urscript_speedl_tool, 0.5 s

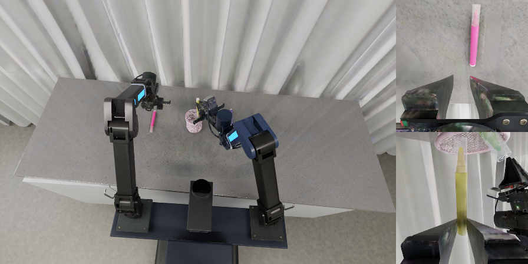R 11 813 562, -60 11 79, -80 -10 -59, 14. L -208 908 600, 2 97 24, -100 0 8, 26. Camera 1015, 1 89 45, 100 -1 0

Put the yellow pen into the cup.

speedl(in_tool([0.119, -0.017, 0.018, 0.00, 0.00, 0.00]), a=5) # right
rq_move(255) # right
speedl(in_tool([0.005, -0.066, -0.018, 0.03, -0.06, 0.09]), a=5) # left
rq_move(175) # left
